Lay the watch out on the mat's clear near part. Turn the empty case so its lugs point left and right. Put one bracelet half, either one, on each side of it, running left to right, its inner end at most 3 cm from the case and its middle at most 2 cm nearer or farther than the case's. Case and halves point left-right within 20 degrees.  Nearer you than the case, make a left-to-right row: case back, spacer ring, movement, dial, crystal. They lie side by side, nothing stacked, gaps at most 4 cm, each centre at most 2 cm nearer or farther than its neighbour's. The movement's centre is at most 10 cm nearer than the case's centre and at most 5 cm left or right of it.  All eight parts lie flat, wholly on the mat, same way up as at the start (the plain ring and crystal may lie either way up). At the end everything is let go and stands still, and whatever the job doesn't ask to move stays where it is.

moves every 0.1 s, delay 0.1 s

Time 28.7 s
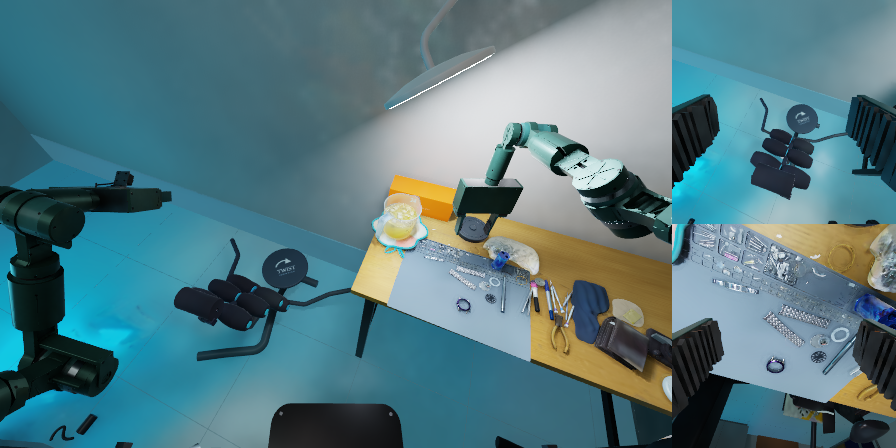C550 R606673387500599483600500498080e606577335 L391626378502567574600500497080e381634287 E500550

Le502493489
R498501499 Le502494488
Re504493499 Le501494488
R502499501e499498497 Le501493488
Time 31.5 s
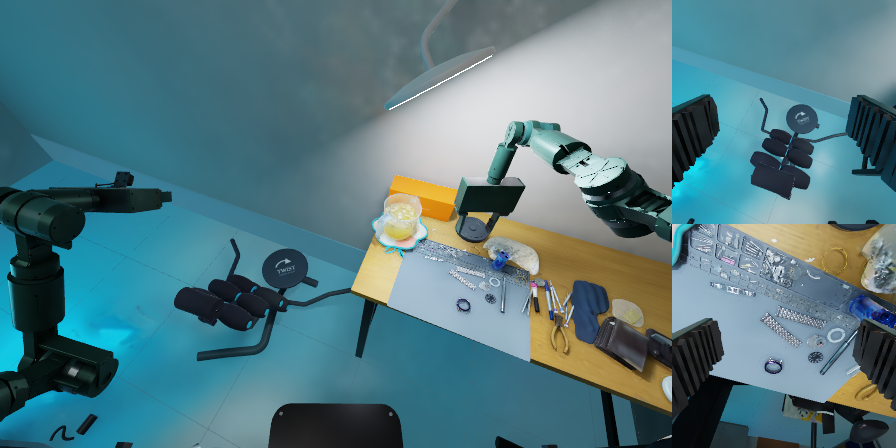C550 R607672388500599484600499497080e606576335 L391626378502567574600500498080e381634287 E500550

R498501499 Le502493488
Re505492499 Le501493487
R502498502e498498497 Le500493487
Le501493487
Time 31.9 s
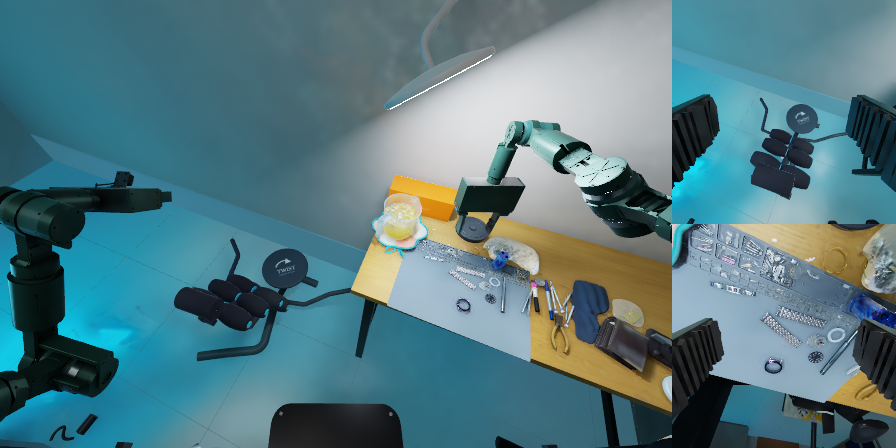C550 R607672388500599483600499497080e606576335 L391626378502567574600500498080e381634287 E500550

R498501499 Le502493487
Re505492499 Le501493486
R503498501e498498497 Le501493486
R500500500 Le502493487
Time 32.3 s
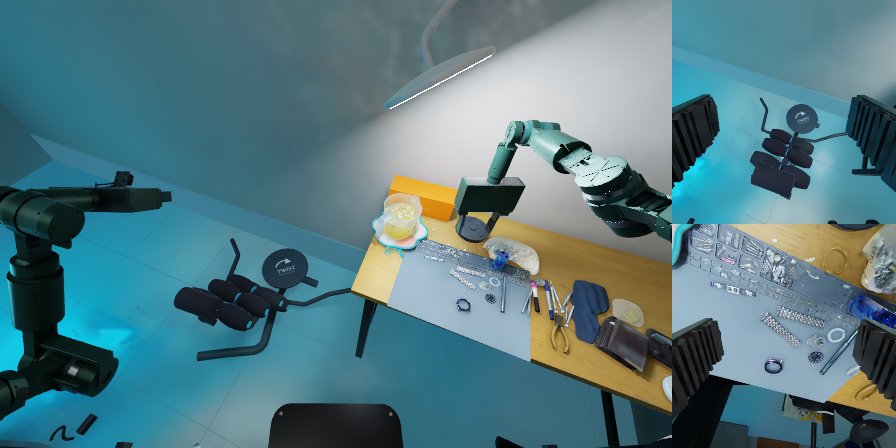C550 R607672388500599484600499497080e606576335 L391626378502567574600500497080e381634287 E500550

R498500499 Le502493489
Re505493499 Le500494487
R502499501e498499497 Le500493486
Le502493488
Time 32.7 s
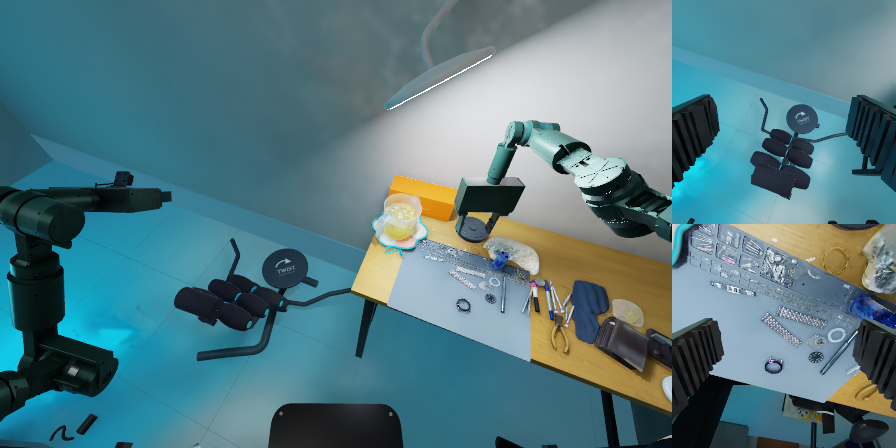C550 R607672389500599484600499497080e606576335 L391626378502567574600500497080e381634287 E500550

Le502493489
Re505492499 Le501493489
R503498502e499498497 Le500493488
Le501493489
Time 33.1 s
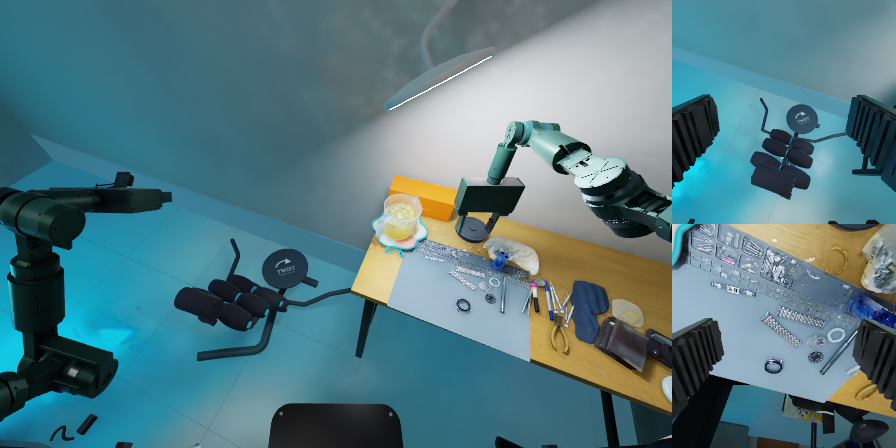C550 R607672388500599484600499497080e606576335 L391626378502567574600500497080e381634287 E500550

R499501499 Le502494489
Re504493499 Le501494488
R502499502e498499497 Le501493488
Le502493488
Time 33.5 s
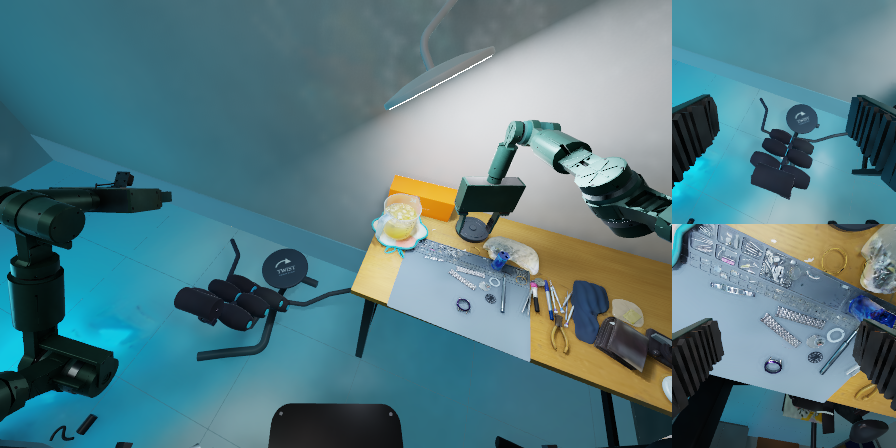C550 R607672388500599484600499497080e606576335 L391626378502567574600500498080e381634287 E500550

R498501499 Le502493487
Re505492499 Le500493487
R503498502e498498497 Le500492487
Le502492488
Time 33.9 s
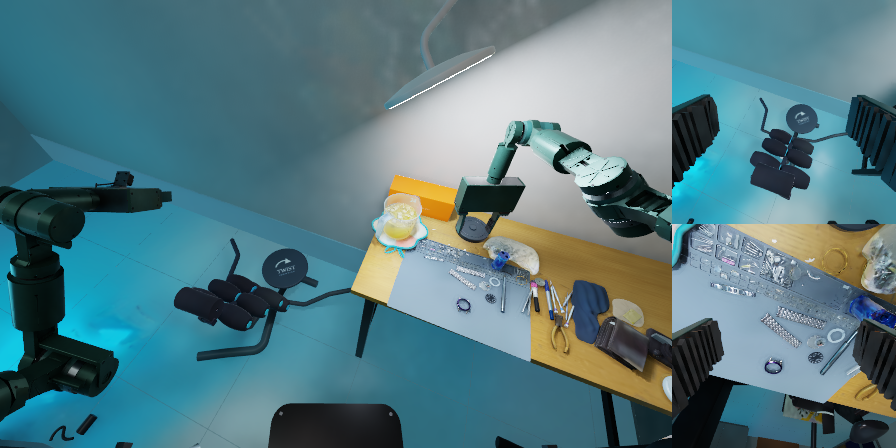C550 R607672388500599484600499497080e606576335 L391626378502567574600500498080e381634287 E500550

R498500498 Le502493487
Re505492499 Le501493486
R502499501 Le500492488
Le501493489
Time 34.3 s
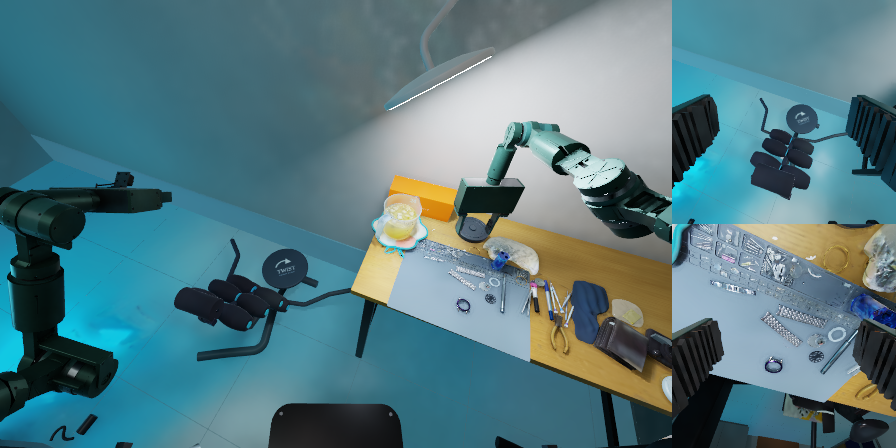C550 R605670386500599484600499498080e604576332 L389625373501567574600500498080e380633281 E500550

R498502499e504493499 Le501494486
R503500500e499498497 Le501492485
Le502492488
Le502493488
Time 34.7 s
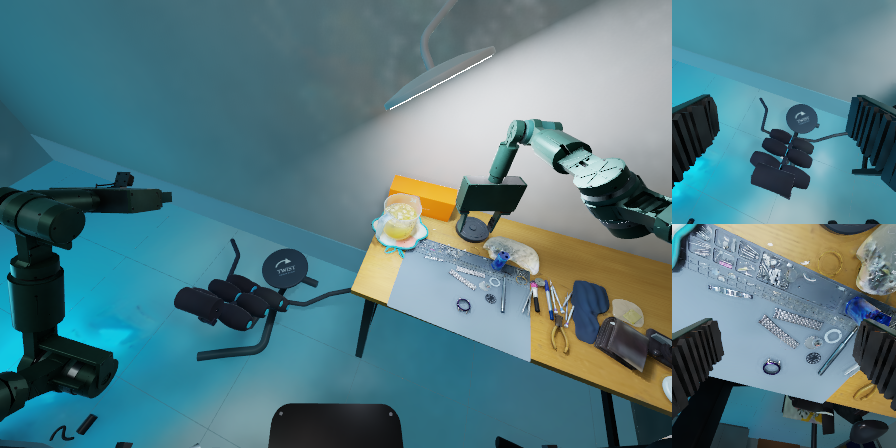C550 R607672388500599484600500497080e606576335 L391626378502567574600500497080e381634287 E500550

R499502499e505492499 Le500493486
R502499502e498498497 Le500492486
R499500499 Le502492487
R499501499 Le503493486
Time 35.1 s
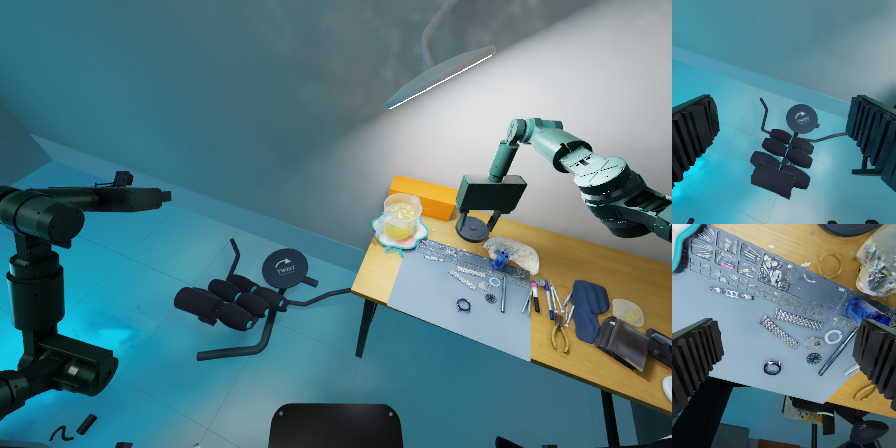C550 R606672388500599484600500497080e606576335 L391626378502567574600500498080e381634287 E500550

Re505492499 Le501492488
Re498499497 Le500493486
Le502493485
R498501499 Le502492486
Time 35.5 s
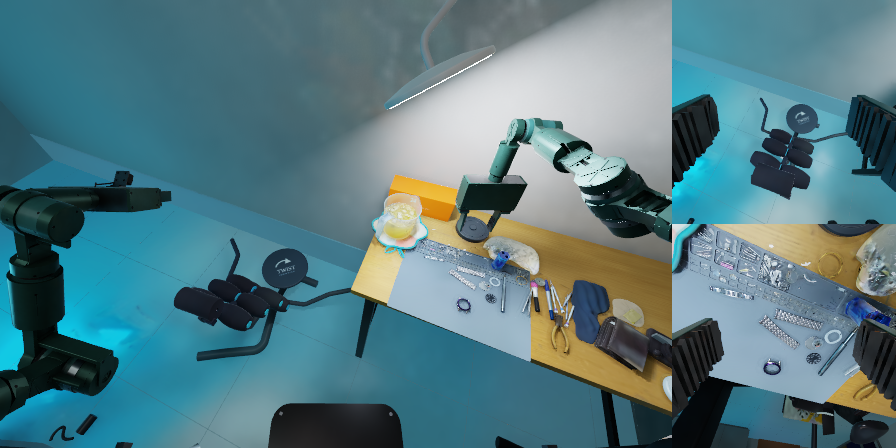C550 R606672388500599483600500497080e606576335 L391626378502567574600500498080e381634287 E500550

R500500500e505491499 Le500492486
R503498502e498497497 Le501492485
Le502492486
R498500498 Le502492487
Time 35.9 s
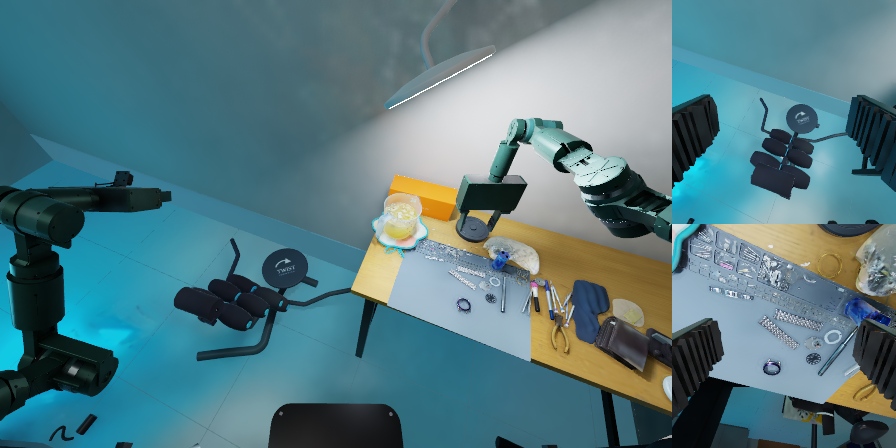C550 R607672389500599484600499497080e606576335 L391626378502567574600500498080e381634287 E500550

Re505491499 Le501492486
R503498501 Le501492488
Le501494489
R498502500e504494499 Le501494487
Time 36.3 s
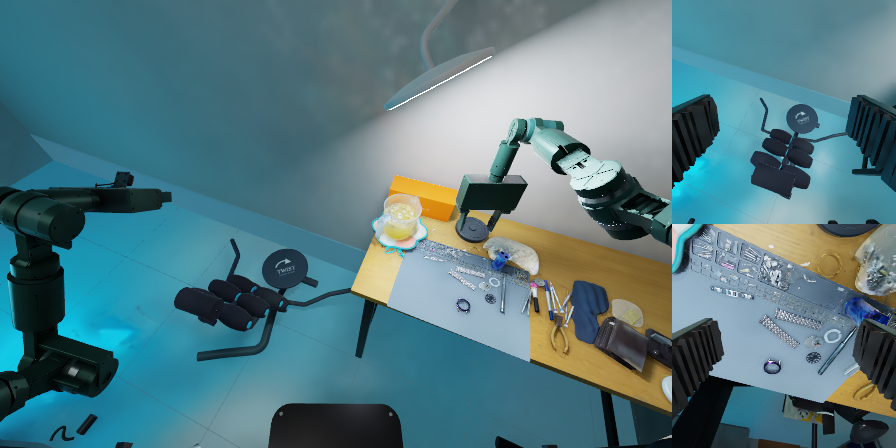C550 R604671385500599483600500498080e603576331 L389625373501567574600500498080e380633281 E500550

Re498499497 Le501494486
Le502493487
Le502493487
Re505492499 Le500493487
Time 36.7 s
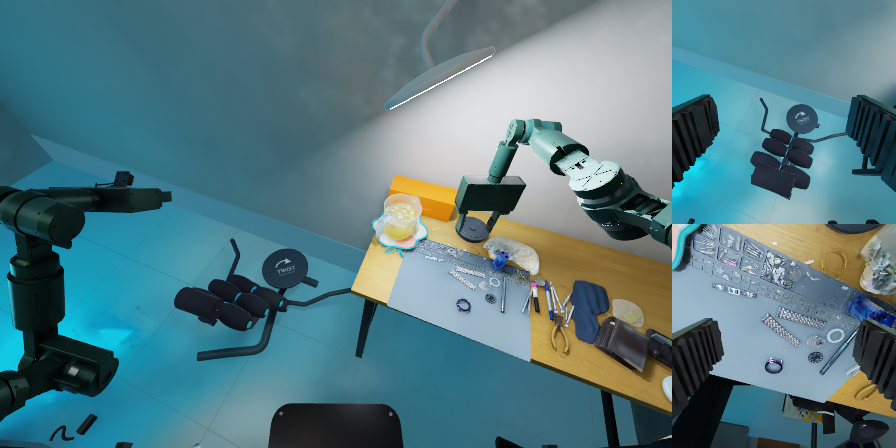C550 R605673387500598482600500499080e605577335 L391626378502567574600500497080e381634287 E500550

R503499502e498498497 Le500493487
hold
R498501499
hold
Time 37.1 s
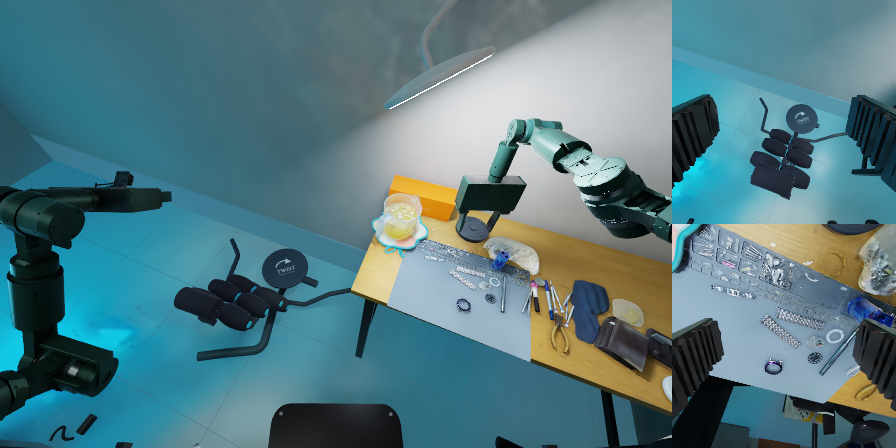C550 R606672388500599483600500497080e606576335 L391626378502567574600500498080e381634287 E500550

hold
hold
hold
hold
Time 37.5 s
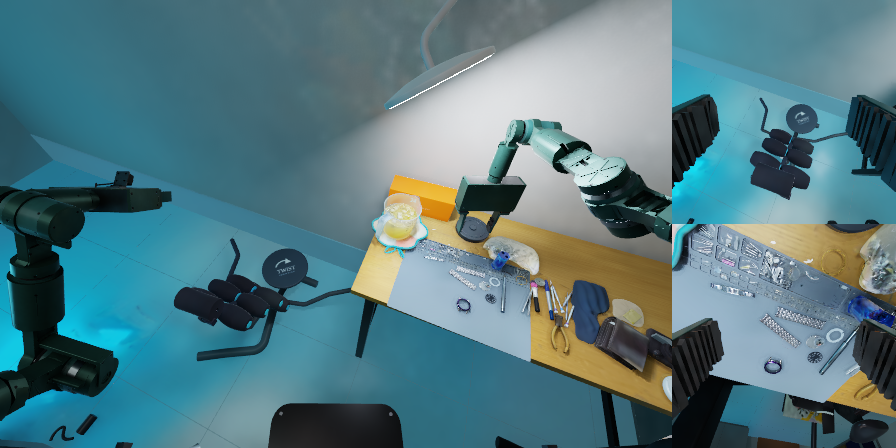C550 R606672388500599483600499497080e606576335 L391626378502567574600500498080e381634287 E500550

R503502499e501502500
R509505499500504499500e501507499
R518508498500508497500e502513497
R527512497501512495500e503519495
R534514497501514494500e503525492
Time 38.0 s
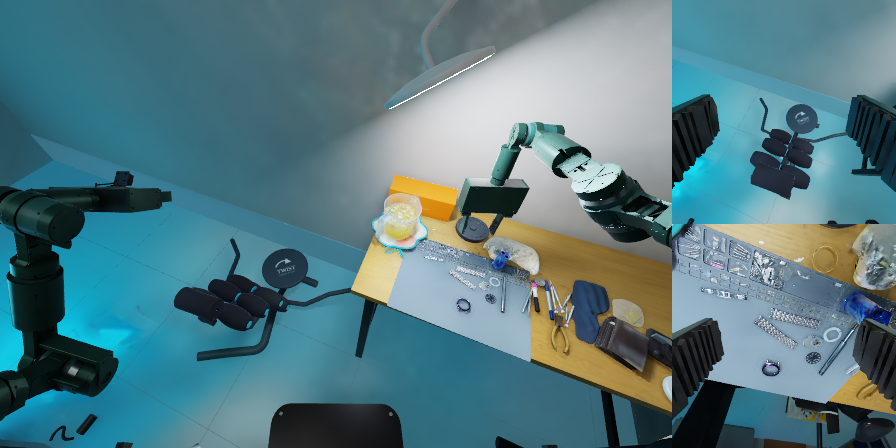C550 R611674388501599484599497490080e606580334 L391626378502567574600500498080e381634287 E500550

R538515496502516494500e507527491
R541513496504517493500e507532487
R541511496505517492500e509534484
R538507497507515492500e510535481
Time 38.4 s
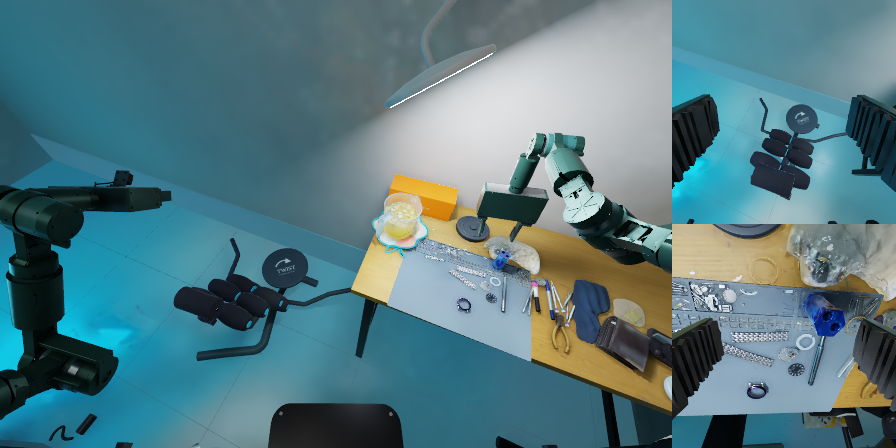C550 R627679387507599487593489466080e608592329 L391625378502567574600500497080e381634287 E500550

R534504498508513492500e509539478
R526503496509511493500e511538475
R517500496510508494500e512538472
R506499494510505495500e513536470
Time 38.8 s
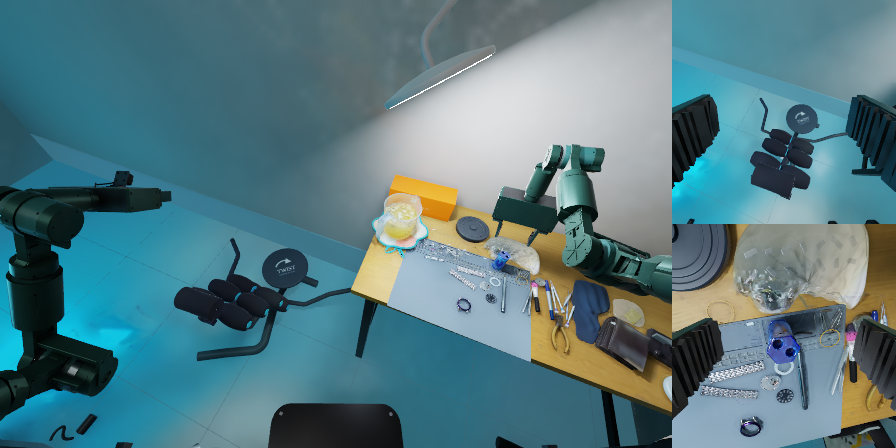C550 R640680386517599500583486446080e614609318 L391626378502567574600500497080e381634287 E500550

R495498492509502497500e513533468
R485499488508499498500e514530467
R476500484508496500500e514528466
R469502479506494501500e513525466
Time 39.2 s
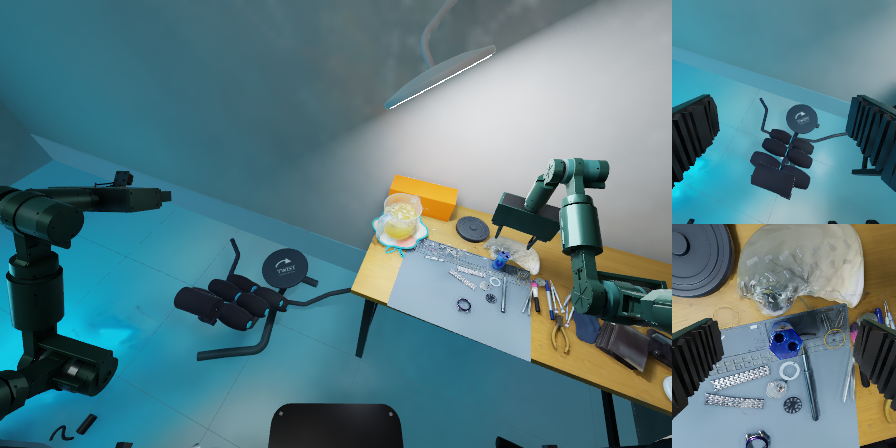C550 R635680383520597512582490443080e618621307 L391626378502567574600500497080e381634287 E500550

R464503474504493502500e513521468
R462504471503492503500e513517470
R464505469502492504500e511514472
R468504469500493503500e509511476
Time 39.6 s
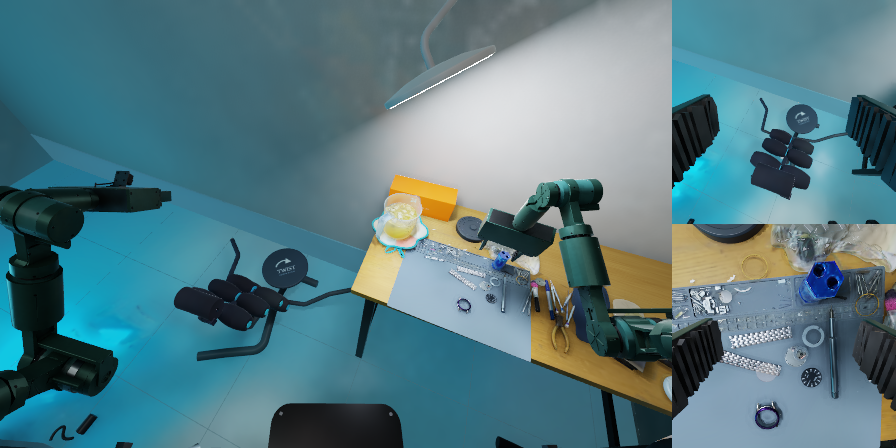C550 R618681370513597521588498453080e624630293 L391626378502567574600500497080e381634287 E500550

R474503473500494503500e508508482
R481502479500495502500e506505486
R489502487499497501500e503503492
R496500495e501500498
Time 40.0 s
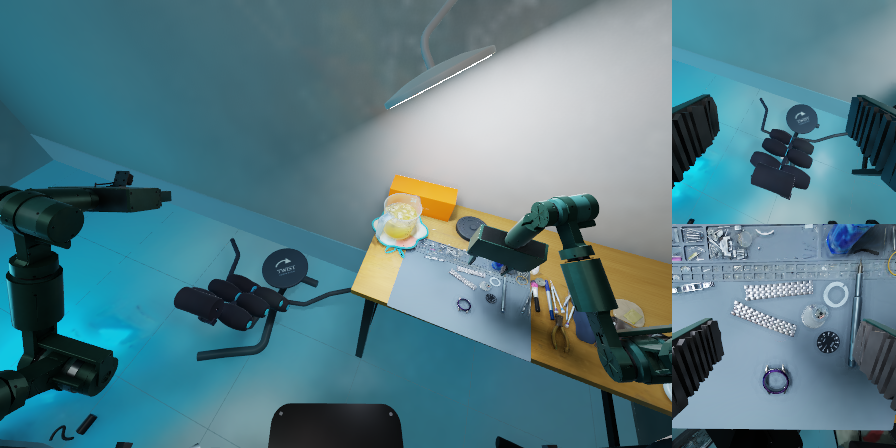C550 R610682362509597521591501459080e626633286 L391626378502567574600500497080e381634287 E500550

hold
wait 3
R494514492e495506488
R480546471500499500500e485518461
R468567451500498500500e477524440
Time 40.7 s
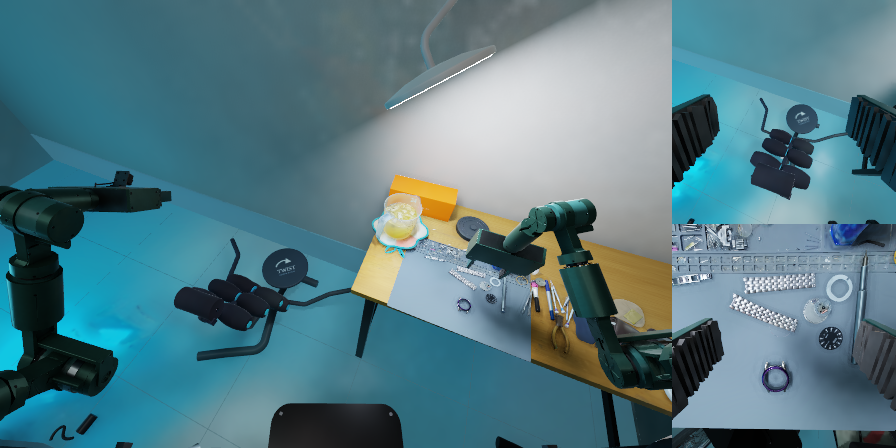C550 R608687359509597522591501459080e625635282 L391626378502567574600500497080e381634287 E500550

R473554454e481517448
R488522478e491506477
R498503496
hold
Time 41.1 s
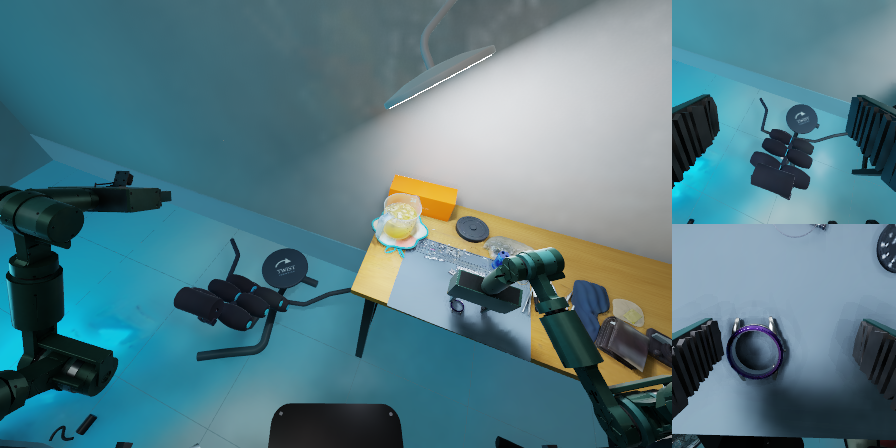C550 R599704344508598520592500461080e619641266 L391626378502567574600500497080e381634287 E500550

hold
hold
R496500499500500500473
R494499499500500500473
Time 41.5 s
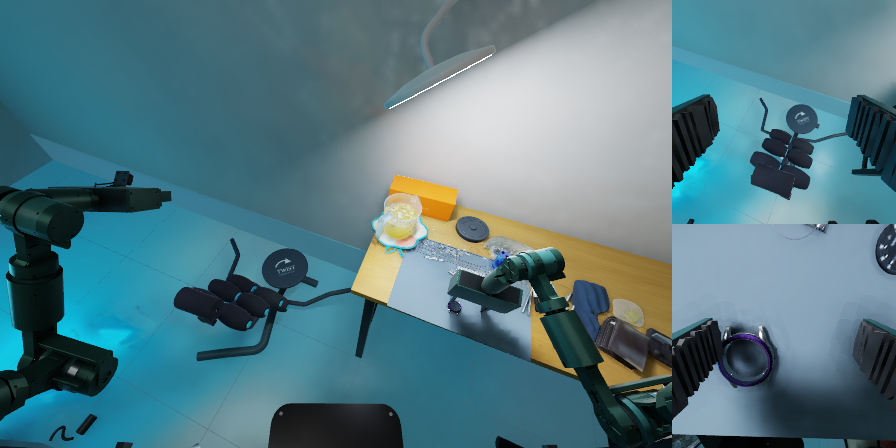C550 R600704344509598520592500461072e619641266 L391626378502567574600500497080e381634287 E500550

R493499499500501500482
R493499498500502500493
R494499498
R495499499
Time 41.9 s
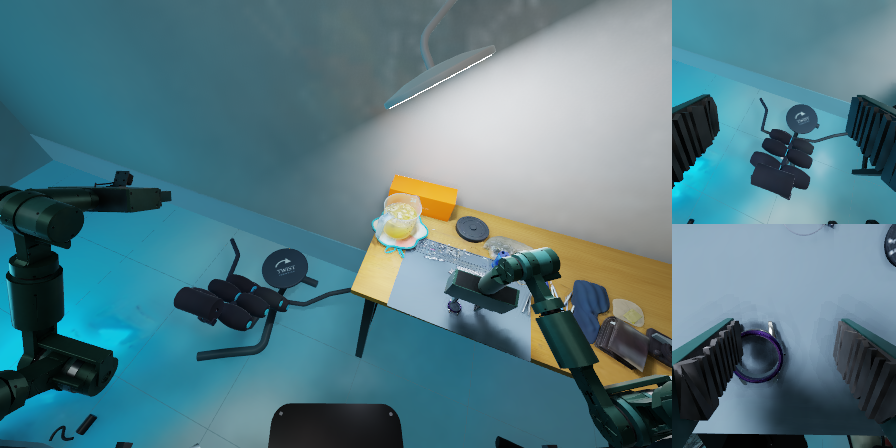C550 R597704344509597520591500459055e617642266 L391626378502567574600500497080e381634287 E500550

R495499499
R495500499500501500500
R496500499
R496499499500501500500
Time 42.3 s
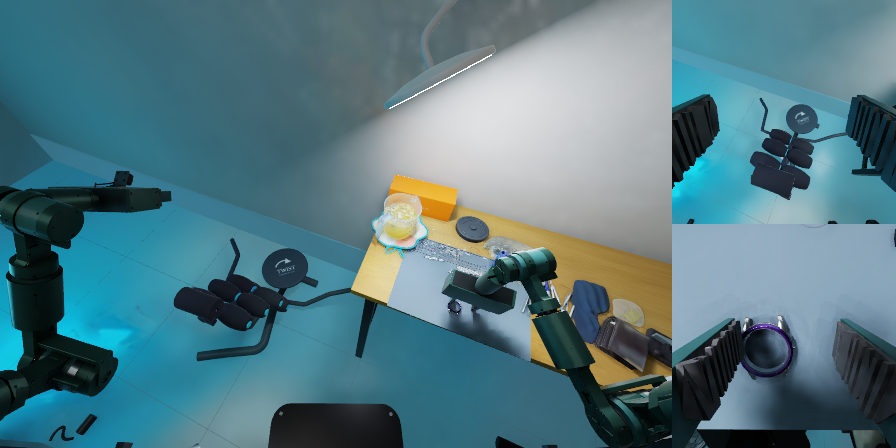C550 R595704344509597521591500458054e615642266 L391626378502567574600500497080e381634287 E500550

R495499498
R495499498500501500500
R495499499
R495500499500501500500
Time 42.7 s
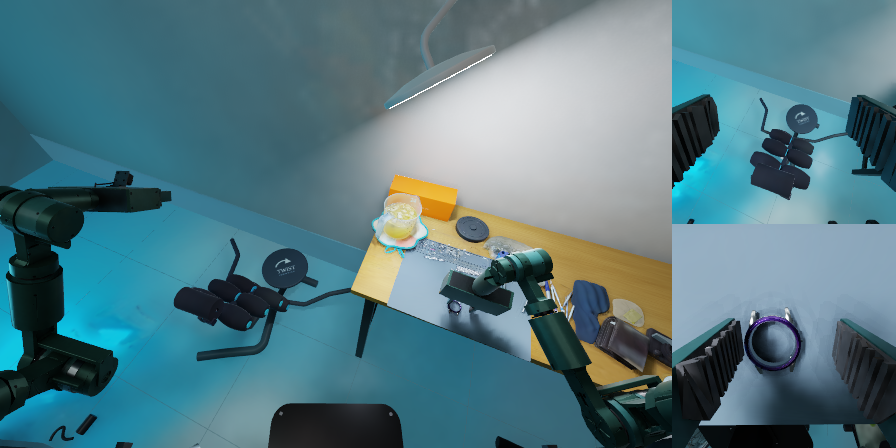C550 R594704343510597520590500457054e614642265 L391626378502567574600500497080e381634287 E500550

R495500499
R496499499500501501500
hold
hold
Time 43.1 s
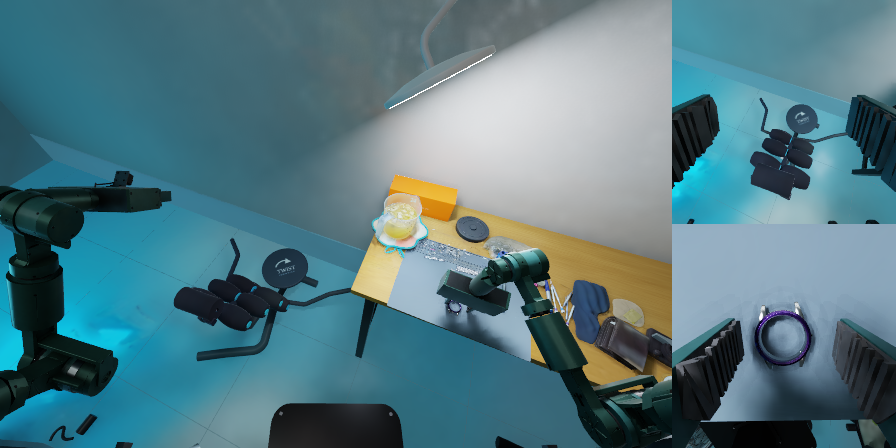C550 R592704343509597520590501456054e612642265 L391626378502567574600500497080e381634287 E500550

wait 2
R500501500500499500500
R500503501500498500500
R500504500500498500500
R500504500500497500500
R500504501500497500500
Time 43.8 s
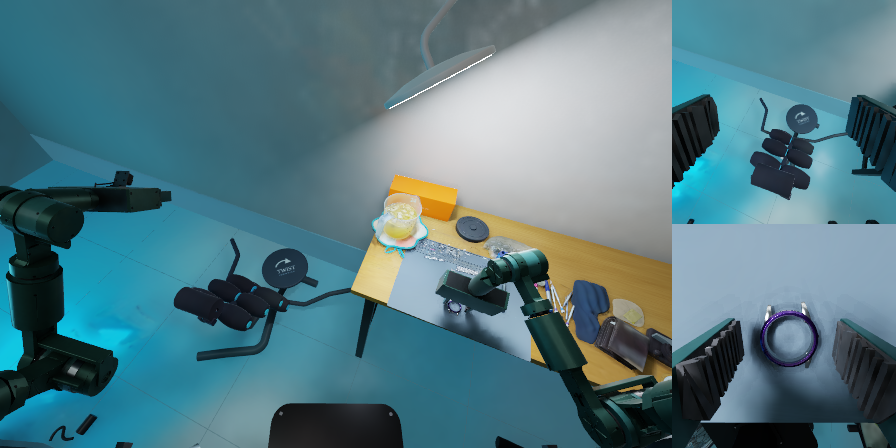C550 R591705344508597521591502458054e613642265 L391626378502567574600500497080e381634287 E500550

R500504501500498500500
R500504500500498500500
R500504500500497500500
R500503500
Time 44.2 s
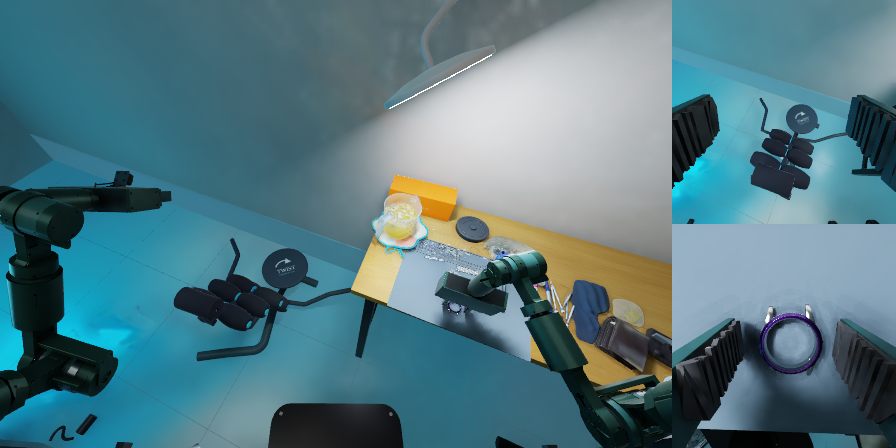C550 R591706344507597521592502461054e613642265 L391626378502567574600500497080e381634287 E500550

hold
hold
hold
hold
R500499500500500500476
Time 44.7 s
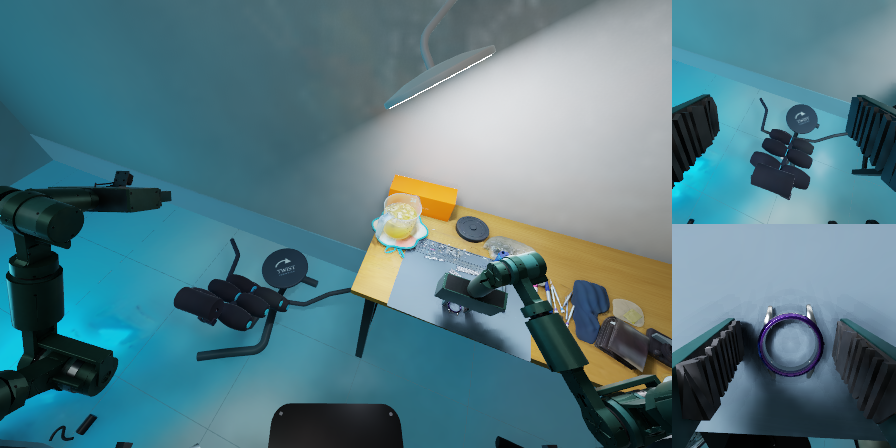C550 R591707344507597522592502462054e614642265 L391626378502567574600500497080e381634287 E500550

R500499500500500500476
R500500500500500500485
R500499501500500500492
R500499500500500500492
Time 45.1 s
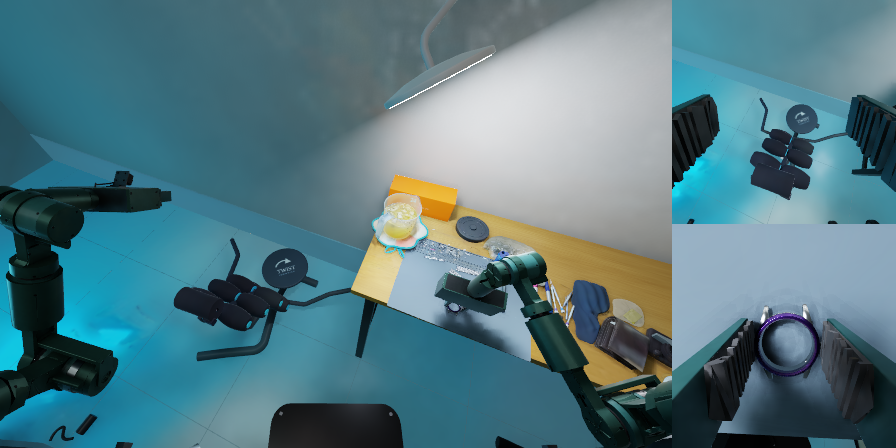C550 R591707344507597522592502462039e614642265 L391626378502567574600500497080e381634287 E500550

R500500500500500500492
R500497500
R500493500
R502494501500491500490
R503496502500483499490
R505497501500482499490
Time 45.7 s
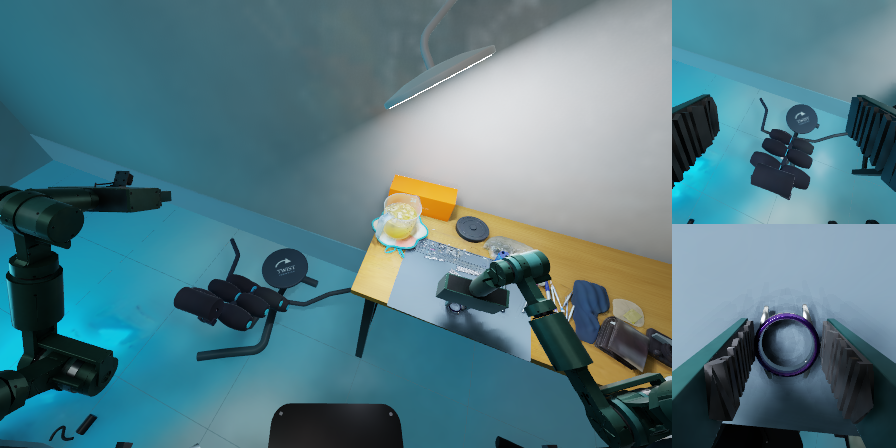C550 R591706344505597522596501470039e617641266 L391626378502567574600500497080e381634287 E500550

R504497500500482500490
R505498500500481500490
R505498501500481500490
R505498501500482500490
